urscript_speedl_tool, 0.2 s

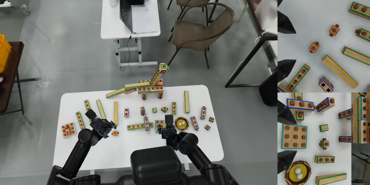R 158 1299 400, -2 81 58, 100 -1 4, 58. L -197 1271 355, 10 99 11, 68 -15 71, 58. Camera 1464, -1 89 45, 100 1 0

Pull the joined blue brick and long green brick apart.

speedl(in_tool([-0.014, -0.120, 0.088, 0.07, 0.16, -0.07]), a=5) # right
rq_move(114) # right
speedl(in_tool([-0.019, 0.062, 0.066, -0.03, -0.18, -0.42]), a=5) # left
rq_move(114) # left
